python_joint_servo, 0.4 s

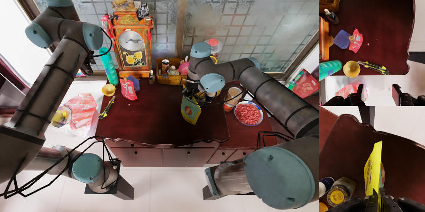R joints 105 -98 115 -107 -90 -12, 363 -112 211, 0 0 -100, -46 89 0, 6. L joints 74 -102 93 -81 -90 -106, 420 369 380, 1 0 -100, -100 1 -1, 52. Camera -181 29 983, 53 3 -84, 1 -100 -3
right.servo_j([1.841, -1.715, 2.009, -1.863, -1.570, -0.205])
right.gripper.move(0.006)
left.servo_j([1.294, -1.785, 1.631, -1.420, -1.566, -1.842])
left.gripper.move(0.052)

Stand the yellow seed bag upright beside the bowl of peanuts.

right.servo_j([1.808, -1.774, 1.961, -1.758, -1.570, -0.368])
right.gripper.move(0.000)
